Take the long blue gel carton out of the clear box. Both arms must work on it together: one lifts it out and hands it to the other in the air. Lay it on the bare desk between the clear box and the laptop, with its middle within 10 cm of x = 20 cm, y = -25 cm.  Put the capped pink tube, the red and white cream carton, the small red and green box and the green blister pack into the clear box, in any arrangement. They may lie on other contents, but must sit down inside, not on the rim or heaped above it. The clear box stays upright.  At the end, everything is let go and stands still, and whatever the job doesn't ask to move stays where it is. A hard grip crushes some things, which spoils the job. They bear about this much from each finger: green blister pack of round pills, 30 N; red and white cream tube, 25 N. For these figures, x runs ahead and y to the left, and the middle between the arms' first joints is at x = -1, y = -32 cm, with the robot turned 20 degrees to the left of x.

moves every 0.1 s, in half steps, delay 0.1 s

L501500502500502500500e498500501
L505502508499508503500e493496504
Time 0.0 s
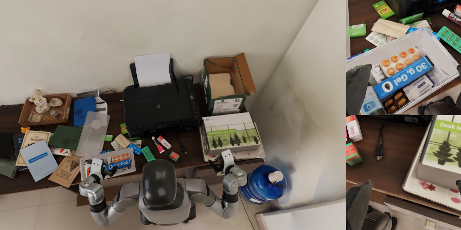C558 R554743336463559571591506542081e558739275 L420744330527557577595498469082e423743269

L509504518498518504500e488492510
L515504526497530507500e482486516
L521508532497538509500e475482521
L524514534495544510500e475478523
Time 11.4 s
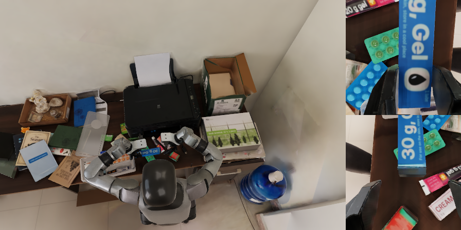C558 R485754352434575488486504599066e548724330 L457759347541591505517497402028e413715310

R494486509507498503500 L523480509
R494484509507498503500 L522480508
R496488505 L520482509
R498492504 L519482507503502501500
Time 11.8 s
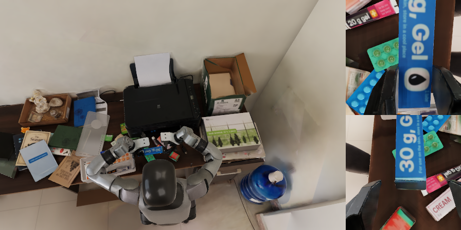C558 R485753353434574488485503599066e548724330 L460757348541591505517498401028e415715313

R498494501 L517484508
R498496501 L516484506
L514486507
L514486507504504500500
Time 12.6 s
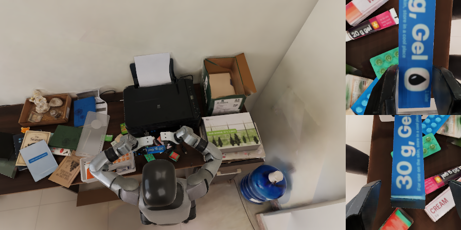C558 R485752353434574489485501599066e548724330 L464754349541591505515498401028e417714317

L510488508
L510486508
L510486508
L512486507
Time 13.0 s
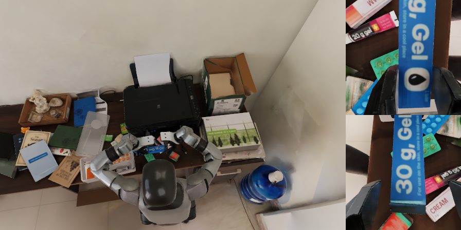C558 R485752353434574489485501599066e548724330 L465753349540591504515498401028e418714318

L510488508
L510488508
L511488510
L511488510
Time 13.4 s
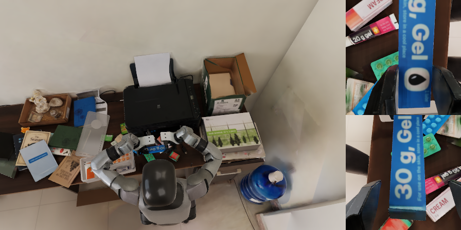C558 R485752353434574489485501599066e548724330 L466752349540591504515498401028e419714319

L510488508
L507488507
L504490507
L504490507
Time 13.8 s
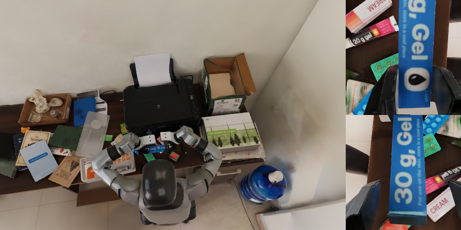C558 R485752353434574489485501599066e548724330 L467752349540591504515498401028e419714320

L504490507
L504490507
L503492505
L503496505
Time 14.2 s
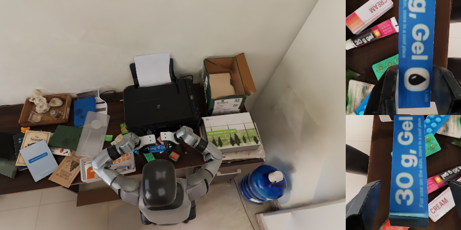C558 R485752353434574489485501599066e548724330 L467751349540591505514499401028e420714320

L502496503
L502496503
hold
hold
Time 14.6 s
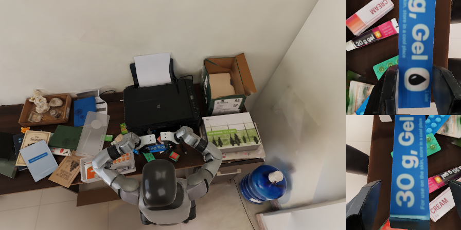C558 R485752353434574489485501599066e548724330 L468751350541591505514499401028e420714320

hold
hold
R500500500500500500460
R500500500502500499460
R500500500500500500460
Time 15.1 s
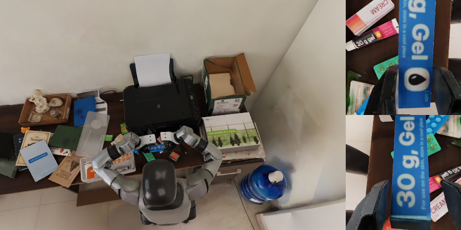C558 R485752353434574489485502599042e548724330 L468751350541591506515500401028e420714320

R499500503502502499468
R499500503502502499469
R499500503502502499469
R501502502
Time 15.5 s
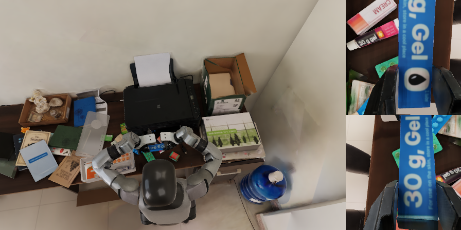C558 R485752353434574489485502599032e548724330 L468751350541591506515500401028e420714320

hold
hold
hold
hold
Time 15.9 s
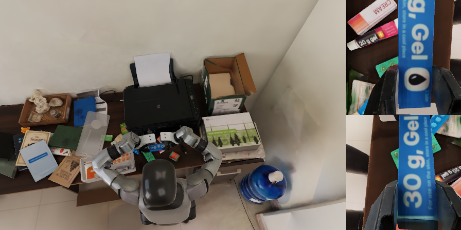C558 R485752353434574489485501599031e548724330 L468751351541591506515500401028e420714320

hold
L501502497499502498519
L501502497499502498519
L499502503500498500512
L494500506
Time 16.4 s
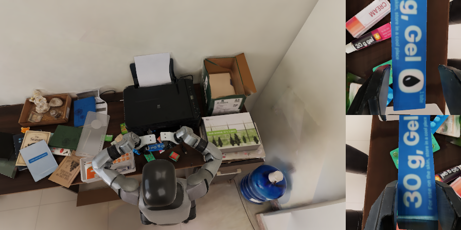C558 R485752354434575490486501599031e548724330 L468751350542591504513499401046e420714320

L496500505
L497500502
hold
L486472500
